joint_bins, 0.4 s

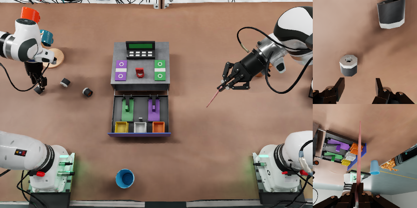R joints -3 -31 21 -152 61 96 52, 237 -220 319, -38 68 -63, -87 -50 -1, 7. L joints -10 11 17 -141 21 129 29, 368 641 82, -37 26 -89, -62 -79 3, 59. Camera -99 22 1033, 36 1 -93, 0 -100 -1

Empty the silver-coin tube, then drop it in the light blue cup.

128 128 128 128 128 128 128 0 130 129 130 125 132 133 130 167
